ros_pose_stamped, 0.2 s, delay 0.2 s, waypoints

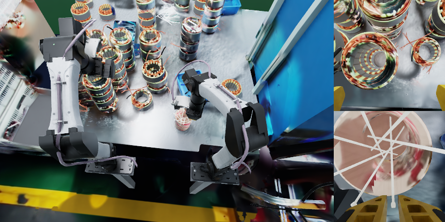R 233 -122 108, -2 -2 -100, 97 -23 -2, 10. L 278 273 318, 47 1 -88, 1 -100 -1, 94. Camera -177 -14 878, 48 2 -88, 8 -100 2
right_pose: {position: {x: 0.2326, y: -0.1216, z: 0.1081}, orientation: {x: 0.784, y: 0.621, z: -0.016, w: 0.001}}
right_gripper: {position: 0.0095}
left_pose: {position: {x: 0.2781, y: 0.2731, z: 0.3179}, orientation: {x: -0.970, y: -0.003, z: -0.242, w: 0.004}}
left_gripper: {position: 0.0940}

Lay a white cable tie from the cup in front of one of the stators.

right_pose: {position: {x: 0.2328, y: -0.1209, z: 0.1107}, orientation: {x: 0.784, y: 0.620, z: -0.014, w: 0.002}}
right_gripper: {position: 0.0084}
left_pose: {position: {x: 0.2781, y: 0.2731, z: 0.3180}, orientation: {x: -0.970, y: -0.004, z: -0.242, w: 0.004}}
